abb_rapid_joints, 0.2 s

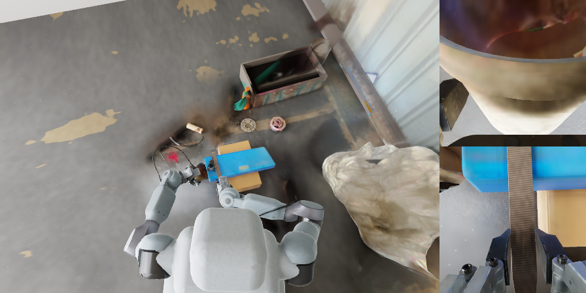R joints -32 65 -50 104 94 -25 71, 359 22 162, 39 12 -91, 28 -96 0, 24. L joints 58 -64 -9 -76 24 20 46, 459 180 53, 35 -36 -87, -88 -45 -16, 94. Camera 21 14 1561, 39 2 -92, 3 -100 -1
T_ROB_R: MoveAbsJ [-31.7,64.8,-50.2,104.0,94.3,-24.7,70.8], vmax, fine, tool0;
T_ROB_R: g_MoveTo 24.0;
T_ROB_L: MoveAbsJ [57.5,-63.9,-9.2,-75.6,23.6,20.1,45.8], vmax, fine, tool0;
T_ROB_L: g_MoveTo 94.0;

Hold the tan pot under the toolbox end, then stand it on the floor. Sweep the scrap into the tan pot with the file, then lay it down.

T_ROB_R: MoveAbsJ [-29.6,67.4,-52.9,102.5,96.6,-22.4,72.9], vmax, fine, tool0;
T_ROB_R: g_MoveTo 0.0;
T_ROB_L: g_MoveTo 52.9;
